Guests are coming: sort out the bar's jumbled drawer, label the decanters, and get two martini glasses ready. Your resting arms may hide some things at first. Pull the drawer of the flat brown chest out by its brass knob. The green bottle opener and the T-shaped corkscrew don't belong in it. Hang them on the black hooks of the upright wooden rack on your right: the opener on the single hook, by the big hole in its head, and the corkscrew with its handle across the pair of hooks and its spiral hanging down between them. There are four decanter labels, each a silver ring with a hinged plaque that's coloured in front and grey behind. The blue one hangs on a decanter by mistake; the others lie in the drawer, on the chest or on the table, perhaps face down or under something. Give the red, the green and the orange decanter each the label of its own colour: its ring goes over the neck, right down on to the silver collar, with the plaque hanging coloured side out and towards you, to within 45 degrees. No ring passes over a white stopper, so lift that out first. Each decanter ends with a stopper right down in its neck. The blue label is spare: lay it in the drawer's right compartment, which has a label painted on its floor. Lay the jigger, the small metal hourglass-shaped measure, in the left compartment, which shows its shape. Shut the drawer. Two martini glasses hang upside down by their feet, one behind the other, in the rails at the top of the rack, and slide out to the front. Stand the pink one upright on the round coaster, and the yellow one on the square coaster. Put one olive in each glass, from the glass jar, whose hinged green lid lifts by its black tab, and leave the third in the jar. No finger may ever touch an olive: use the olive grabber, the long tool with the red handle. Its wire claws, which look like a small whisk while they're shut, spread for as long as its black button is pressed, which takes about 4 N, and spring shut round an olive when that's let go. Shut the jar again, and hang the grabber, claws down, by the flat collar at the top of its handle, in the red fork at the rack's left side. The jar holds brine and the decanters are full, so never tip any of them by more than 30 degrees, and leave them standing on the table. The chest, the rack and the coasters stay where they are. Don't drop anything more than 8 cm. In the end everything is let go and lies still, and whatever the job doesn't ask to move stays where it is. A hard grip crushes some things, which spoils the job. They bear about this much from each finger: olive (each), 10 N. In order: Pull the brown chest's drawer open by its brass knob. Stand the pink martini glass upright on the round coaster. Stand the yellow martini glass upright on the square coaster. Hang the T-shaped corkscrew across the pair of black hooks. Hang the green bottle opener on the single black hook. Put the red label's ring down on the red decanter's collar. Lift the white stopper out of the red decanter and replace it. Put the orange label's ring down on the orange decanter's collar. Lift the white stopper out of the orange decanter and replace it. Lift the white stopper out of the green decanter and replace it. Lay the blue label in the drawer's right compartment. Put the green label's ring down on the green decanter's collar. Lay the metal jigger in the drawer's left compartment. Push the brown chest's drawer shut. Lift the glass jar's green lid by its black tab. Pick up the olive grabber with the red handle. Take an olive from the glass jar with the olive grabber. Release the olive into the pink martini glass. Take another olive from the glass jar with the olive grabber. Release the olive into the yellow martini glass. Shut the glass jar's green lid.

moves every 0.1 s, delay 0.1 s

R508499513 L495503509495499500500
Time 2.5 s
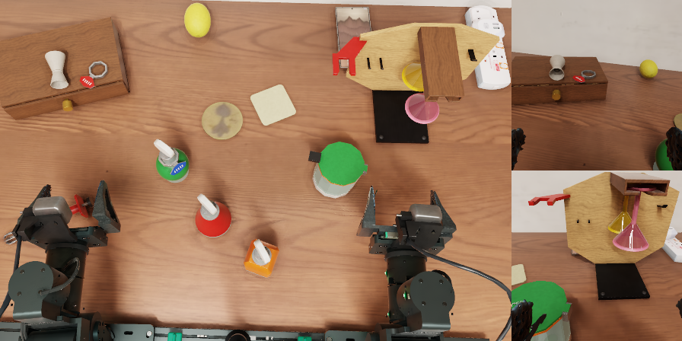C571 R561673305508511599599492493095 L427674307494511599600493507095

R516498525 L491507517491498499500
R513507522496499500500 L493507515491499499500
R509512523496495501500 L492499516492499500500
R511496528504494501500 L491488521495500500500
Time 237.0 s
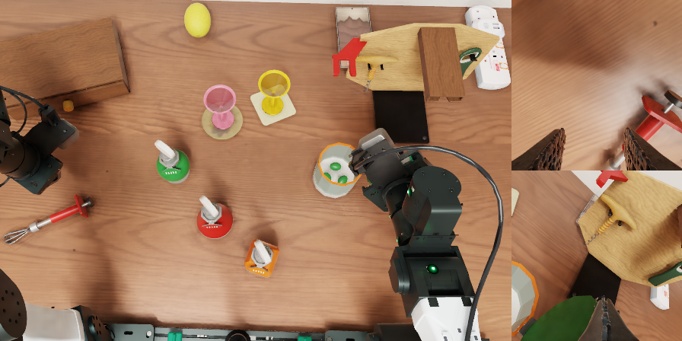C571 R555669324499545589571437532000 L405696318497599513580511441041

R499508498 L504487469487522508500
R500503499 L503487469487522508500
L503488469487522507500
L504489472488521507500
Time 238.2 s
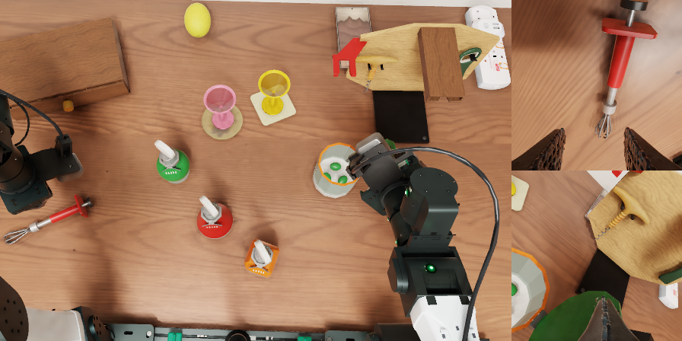C571 R555672323498548588571438535000 L401693306485599495553504415041

L512515485495502499500
L512513485495502499500
L512510485495502499500
L512510485495502498500
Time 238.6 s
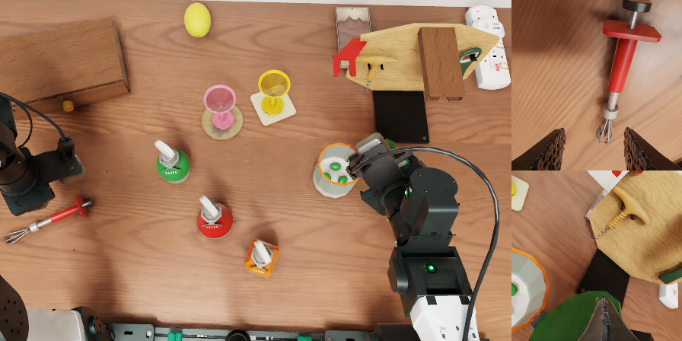C571 R555672323498548588571438535000 L401695306484599495552504415041

L512509485495501498500
L512509485495501498500
L512509485495501498500
L510506488496501499500
L506502492
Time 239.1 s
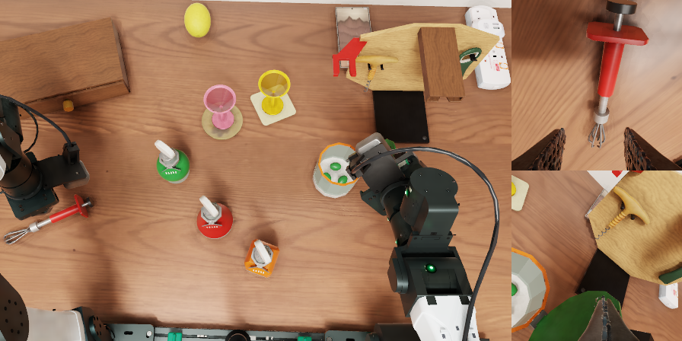C571 R555672323498548588571438535000 L403697303485599492551501414041

L503499496
L500498498
L500498499
hold
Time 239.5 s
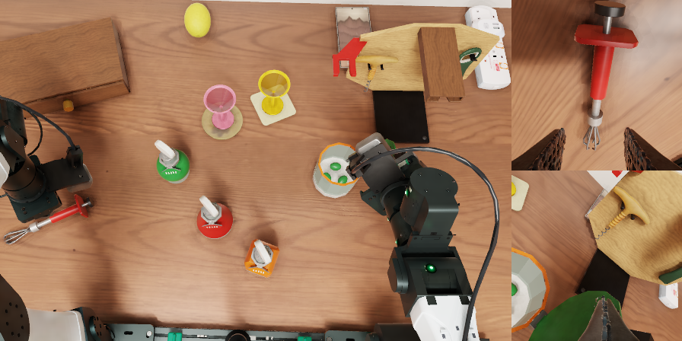C571 R555672323498548588571438535000 L404698302485599492551500414041

hold
hold
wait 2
R495492498 L501506499500504500500
R491485496 L501513499500507500500
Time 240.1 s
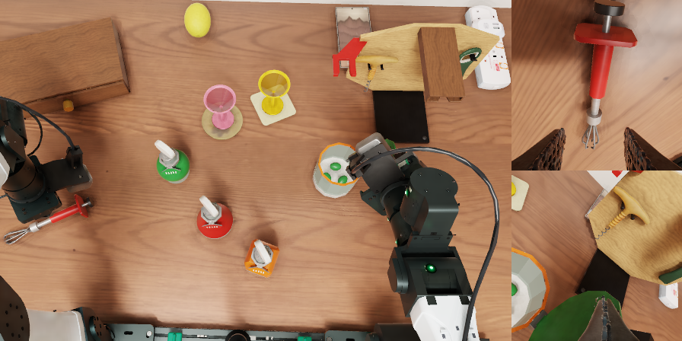C571 R555672323498548588571439536000 L404698302485598491551500414041

R487471495 L501522499500509500500
R484458498504501501500 L501526501500510500500
R489456502507502501500 L501520500498508500500
R494464503507502501500 L500520499498506499500
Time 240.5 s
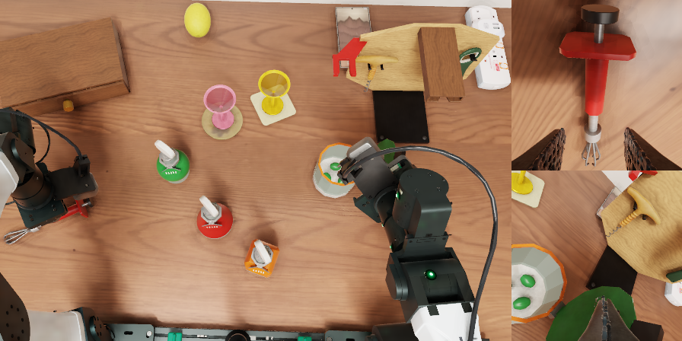C571 R551669320497552585569440539000 L405704301484599493546502411041

R497474502504502501500 L499522501498504499500
R496477502504502501500 L500524499497503499500
R495476503505501502500 L500522498496503499500
R496478503505501502500 L500518499497502499500
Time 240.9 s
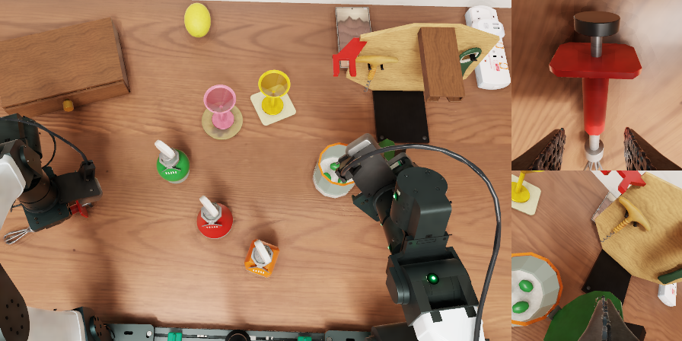C571 R550666320498551586569439538000 L405709301484598494544502410041

R497480503504501502500 L500517500497502499500
R497481503504500501500 L500516500497502499500
R497481504504500501500 L500516499497502499500
R496481504504500501500 L500516499498502499500
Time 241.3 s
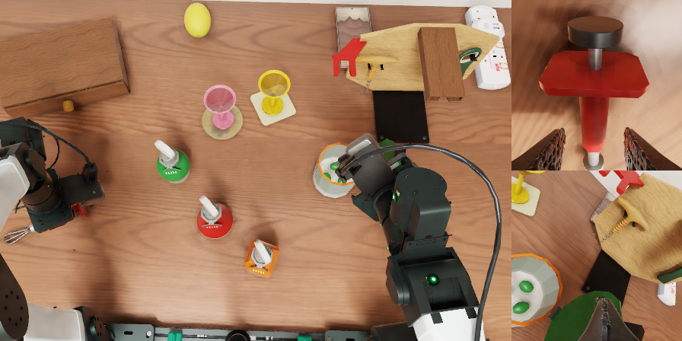C571 R550665319498551586570439537000 L405712301484598494544502410041

R497485503504500501500 L500515499498502499500
R499493501 L500512499497502499500
R500497501 L500509499497502499500
R500498501 L500508500498502499500
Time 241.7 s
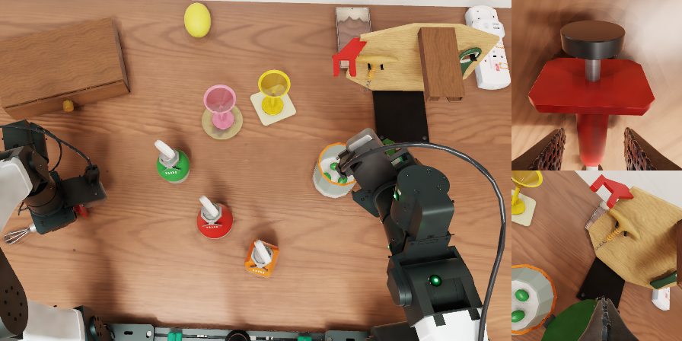C571 R549661320498548588570438536000 L405714301484598494544502410041

R499498501 L500507500498502499500
L500507500498502499500
L500505499
L500503500
